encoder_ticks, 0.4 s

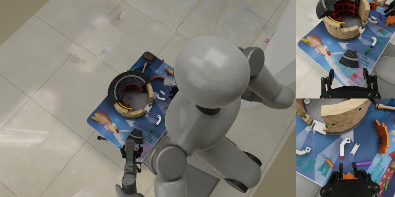R joints -45 15 -9 -110 -11 30 16, 194 -151 74, 44 27 -86, 54 -84 0, 23. L joints 69 48 -13 -119 -13 0 -26, 163 234 188, 46 -54 -71, -76 -65 0, 70. Camera 14 285 1431, 19 -23 -95, -78 -63 0
1541,2217,1940,801,1929,2391,2235,23,2835,2593,1902,698,1897,2046,1747,70

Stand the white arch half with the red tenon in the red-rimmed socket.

1573,2188,1915,840,1916,2399,2214,22,2835,2593,1902,698,1897,2046,1747,70
